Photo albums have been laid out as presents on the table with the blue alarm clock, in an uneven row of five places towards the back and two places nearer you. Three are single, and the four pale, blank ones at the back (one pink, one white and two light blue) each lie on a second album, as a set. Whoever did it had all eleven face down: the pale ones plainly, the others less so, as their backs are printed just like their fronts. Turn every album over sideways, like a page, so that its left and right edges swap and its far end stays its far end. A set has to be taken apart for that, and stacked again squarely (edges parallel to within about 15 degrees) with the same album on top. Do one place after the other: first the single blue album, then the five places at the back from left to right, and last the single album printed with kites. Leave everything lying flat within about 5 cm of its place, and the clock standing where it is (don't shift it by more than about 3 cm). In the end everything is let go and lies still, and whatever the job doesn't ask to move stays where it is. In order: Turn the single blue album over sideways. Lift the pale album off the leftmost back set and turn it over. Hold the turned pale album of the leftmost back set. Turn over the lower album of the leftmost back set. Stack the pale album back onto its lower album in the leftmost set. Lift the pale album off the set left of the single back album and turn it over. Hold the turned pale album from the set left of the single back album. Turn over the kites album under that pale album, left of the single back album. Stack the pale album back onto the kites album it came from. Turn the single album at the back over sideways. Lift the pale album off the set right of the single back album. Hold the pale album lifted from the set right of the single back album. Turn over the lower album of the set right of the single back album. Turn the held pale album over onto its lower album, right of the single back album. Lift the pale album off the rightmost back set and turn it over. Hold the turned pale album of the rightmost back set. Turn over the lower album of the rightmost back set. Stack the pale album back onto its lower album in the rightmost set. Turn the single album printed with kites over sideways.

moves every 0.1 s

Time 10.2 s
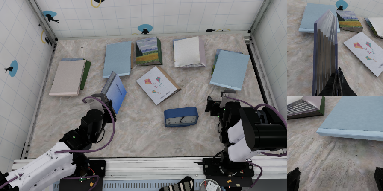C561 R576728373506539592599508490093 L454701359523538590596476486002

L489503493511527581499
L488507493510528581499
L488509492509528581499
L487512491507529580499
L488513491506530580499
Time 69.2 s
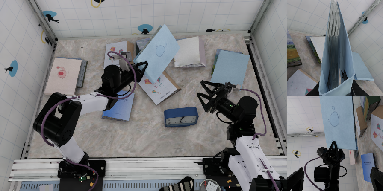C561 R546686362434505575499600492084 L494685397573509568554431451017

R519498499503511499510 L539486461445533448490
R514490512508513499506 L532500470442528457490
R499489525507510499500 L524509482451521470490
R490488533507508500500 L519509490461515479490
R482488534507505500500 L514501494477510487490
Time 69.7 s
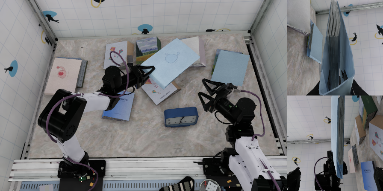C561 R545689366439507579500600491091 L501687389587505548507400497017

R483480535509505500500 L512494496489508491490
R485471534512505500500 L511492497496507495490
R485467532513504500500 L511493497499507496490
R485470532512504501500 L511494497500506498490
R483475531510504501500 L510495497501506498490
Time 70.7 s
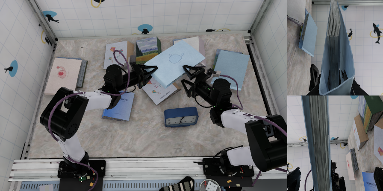C561 R530690384438510578502599489091 L504685388591502542501400503017

R489481509508498502500
R494482506507499502471
R494484506507499501471
R494484506507499501485
R494484506507499501500
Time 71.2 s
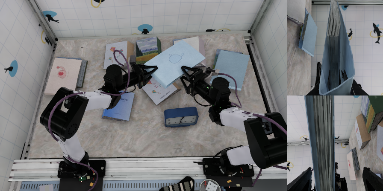C561 R529689385437508577502600491063 L504685388591502542500400503017

R495486504506499501500
R497490502504500501500
R499495501
hold
hold
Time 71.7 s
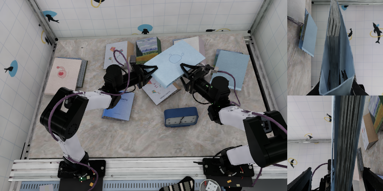C561 R527686385436504577500600495063 L504685388591502542501400503017

hold
hold
hold
hold
hold
hold
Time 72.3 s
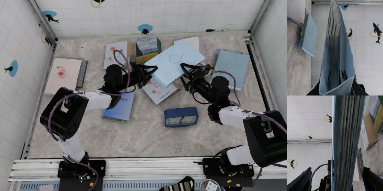C561 R528686385437504577500600495063 L504685388591502542501400503017

R500502500500500500492
R500502500500500500492
R499502500500500500479
R500500499500500500483
R500499499501499500474
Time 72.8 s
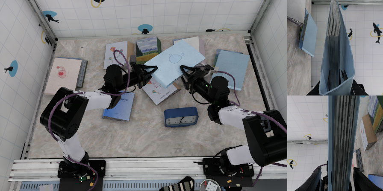C561 R527686386437504578501600495035 L504685388591502542501400503017

R500500499500500500482
R500500499500500500470
R500500499500500500478 L499501500
R500500499500500500481 L499500499499500500514
R500500499500500500482 L499500499500500500505
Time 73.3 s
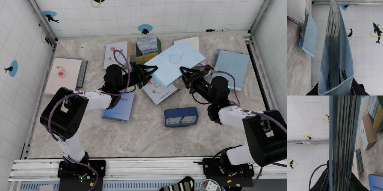C561 R527686386437504578501600495019 L504685388591502542501400503022

R500500499500500500482 L494500496500501499522
L490501492500502500515
L477503487499501500517
L465507481497501501508
R500498499 L450519486491493504500
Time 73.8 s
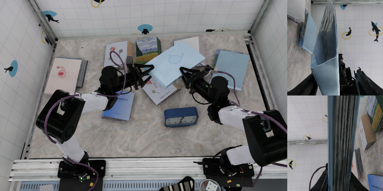C561 R527687386437505577501600494019 L498684386591501542500400502047

L445530493485487506500
R500498499 L437544509479473510500
L430558523473461512500
L427565530470454512495
L425568531469450511495
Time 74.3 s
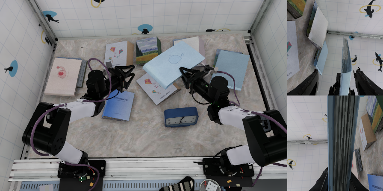C561 R527687386437505577501600494019 L477692393570516570504402518044

L427568529469450510492
L429566528470449510495
L437557533475451508494
L444548539480452507500
L460548537481460504495
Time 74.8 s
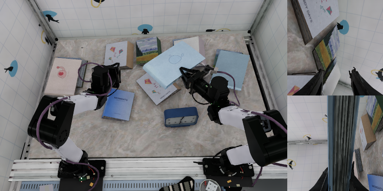C561 R527687386437505577501600494019 L457705409523538590494409540034

L474548533482468501500
R501498500 L486550524485479499500
R501498500 L491551517488487498500
R500497500 L491550504489492499500
R500497500 L491543499490494500500
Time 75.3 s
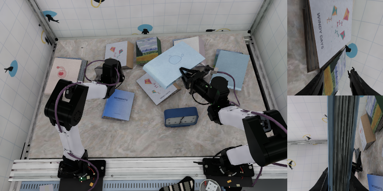C561 R527687385437506577501600494019 L455718420507548588485414548032

R501497500 L491528497493495500500
R500497500 L492518498495495500500
R500497500 L492515497496496501500
R500497500 L491516496496496501500
R500498500 L490518495495496501500
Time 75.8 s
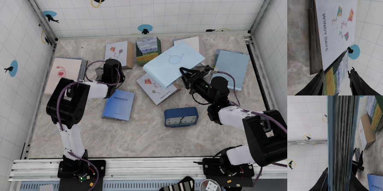C561 R527687385437505577501600494019 L456720421507548587484414549032

R500498500 L491518495495496501500
L493516494495496501500
L494513495496497501500
L495510495497498501500
L496509495497499501500
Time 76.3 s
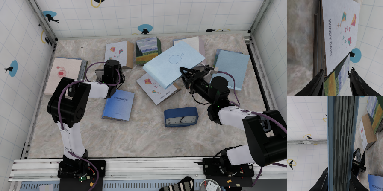C561 R527687385437505578501600494019 L454722420504549587482415549032

L497509495497500501500
L498508495497500501500
L498507495
L499505497
L499503498
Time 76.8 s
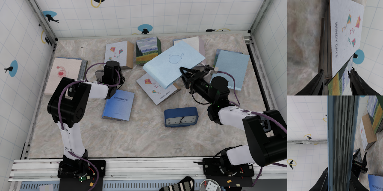C561 R527686385437505578501600495019 L454724419504551586483416551032

hold
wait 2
L500501502
L500502504500499500500
L500505509500498500500
L501505515501497500500
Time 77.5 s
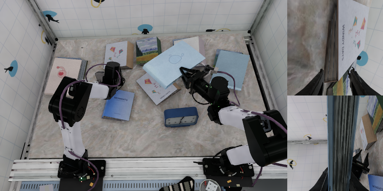C561 R527686385437505578501600495019 L453727419502554584483417554032

L503503520502496500500
L505498524504496499500
L506495524504498498500
L507496522504500498500
L507495521503501497500
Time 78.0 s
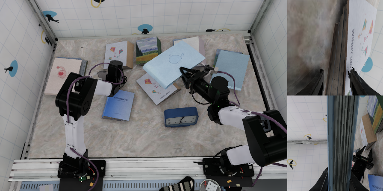C561 R527686385437505578501600495019 L454732424500554584482417554032

L507496521503502497500
L506496518503502497500
L505496513502502498500
L504494509503501498489
L504493507504501498489
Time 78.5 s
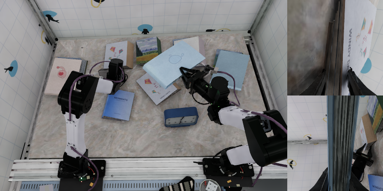C561 R527686385437505578501600495019 L455732428500553585481417552025

L503483508509500498480
L503477508513499498486
L503470507518499498492
L504461506524500498500
L503457508525500499491
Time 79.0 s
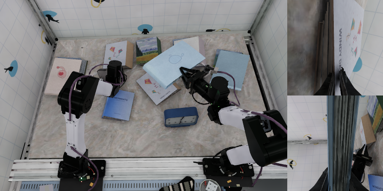C561 R527686385437505578501600495019 L453729428499545589480413544008

L505455510525501500492
L507455510519501501494
L508455508514502501495
L508462506511502500500
L509464505510502499500
